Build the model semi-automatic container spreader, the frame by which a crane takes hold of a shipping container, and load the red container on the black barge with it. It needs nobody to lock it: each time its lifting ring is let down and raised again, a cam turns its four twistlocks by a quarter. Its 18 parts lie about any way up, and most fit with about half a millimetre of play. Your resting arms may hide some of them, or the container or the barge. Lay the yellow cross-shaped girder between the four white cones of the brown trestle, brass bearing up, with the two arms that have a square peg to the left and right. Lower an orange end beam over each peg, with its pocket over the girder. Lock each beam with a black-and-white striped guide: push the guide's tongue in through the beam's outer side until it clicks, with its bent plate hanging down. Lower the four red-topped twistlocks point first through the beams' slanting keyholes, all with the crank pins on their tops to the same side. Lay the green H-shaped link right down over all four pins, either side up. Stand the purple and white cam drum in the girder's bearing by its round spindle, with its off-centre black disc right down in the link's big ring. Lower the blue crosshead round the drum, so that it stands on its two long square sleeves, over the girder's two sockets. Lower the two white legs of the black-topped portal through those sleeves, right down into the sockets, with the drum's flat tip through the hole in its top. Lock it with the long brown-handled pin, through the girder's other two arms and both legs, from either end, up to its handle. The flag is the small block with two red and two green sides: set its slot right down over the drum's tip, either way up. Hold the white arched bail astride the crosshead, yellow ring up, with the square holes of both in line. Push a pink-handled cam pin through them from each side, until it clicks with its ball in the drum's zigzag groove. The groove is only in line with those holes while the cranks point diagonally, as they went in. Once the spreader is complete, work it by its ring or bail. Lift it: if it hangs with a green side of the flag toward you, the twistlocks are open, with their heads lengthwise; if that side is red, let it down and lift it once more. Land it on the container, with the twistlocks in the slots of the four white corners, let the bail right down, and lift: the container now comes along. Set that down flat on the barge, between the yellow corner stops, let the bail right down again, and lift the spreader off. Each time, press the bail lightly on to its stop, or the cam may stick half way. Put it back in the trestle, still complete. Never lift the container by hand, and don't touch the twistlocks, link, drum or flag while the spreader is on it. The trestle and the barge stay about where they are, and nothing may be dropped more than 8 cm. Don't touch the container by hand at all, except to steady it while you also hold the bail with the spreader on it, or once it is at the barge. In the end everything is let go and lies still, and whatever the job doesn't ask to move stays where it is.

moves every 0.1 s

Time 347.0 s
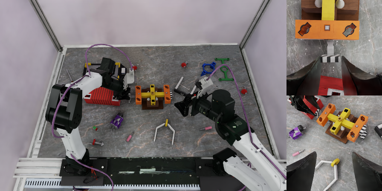C560 R532686353437531571578528556060 L475723381574567505507500400032

L482501498498496506490
L484504497497496506490
L487508496497497506490
L490509497497497505490
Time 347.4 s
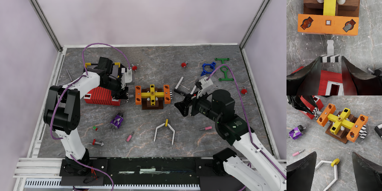C560 R532686353437531571578528556060 L472722381573568506509499400032

L493507498498498505490
L495504500499499503490
L498502502
L499501502
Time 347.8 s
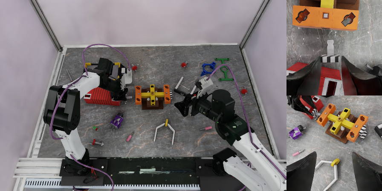C560 R532686353437531571578528556060 L470723380570571506511497401032

L501500503
L501499503
L502499503
L502499503
L501499503
L501499503
L501499502
L502500502
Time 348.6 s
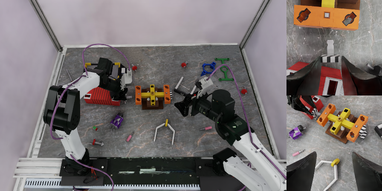C560 R532686353437531571578528556060 L470723380570571506511498401032

L501500501
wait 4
L501501503
L501501506
L503500505
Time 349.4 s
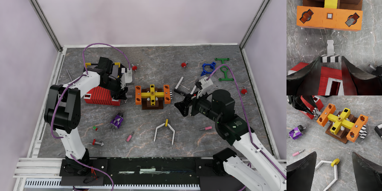C560 R532686353437531571578528556060 L471723382570571506511498401032

L504500501500501500490
L505499498
L505499498
L505499497
L505500497
L505500497
L505500497
L505500497
L503500497
L503500498
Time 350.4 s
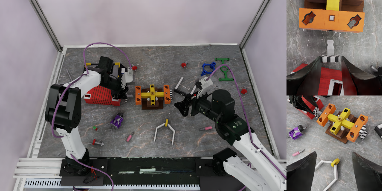C560 R532686353437531571578528556060 L471723382570571506510499401032

hold
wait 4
L500500500
L501499500500501500490
L504499500
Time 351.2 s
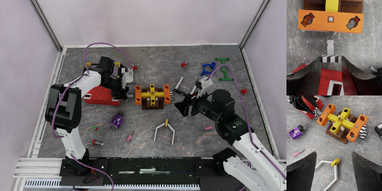C560 R532686353437531571578528556060 L472723382570571506510499401032

L506499501501502500490
L507501500
L506502500
L503502500
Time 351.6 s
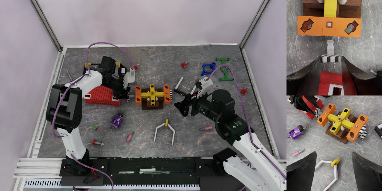C560 R532686353437531571578528556060 L474723382571571505508499400032

L502501501
L500501502
L500501502
L500501502
L500501502
L500501502
L500501502
L500501502
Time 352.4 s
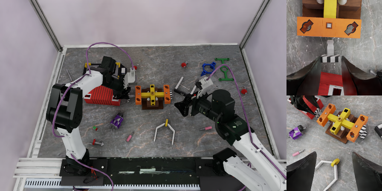C560 R532686353437531571578528556060 L474723382571571505508499400032

hold
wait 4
L500500500
L501500499
L504499500500502500490
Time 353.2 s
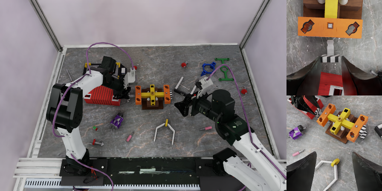C560 R532686353437531571578528556060 L474723382570571505508499400032

L507499501
L508499501
L508500499500503500490
L505500498
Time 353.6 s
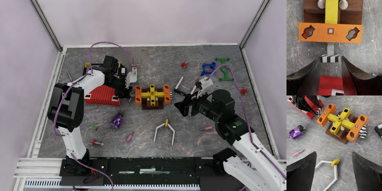C560 R532686353437531571578528556060 L476723383571571504506500400032

L503500499
L502500499
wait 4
L500500498
L500500498
L500500498
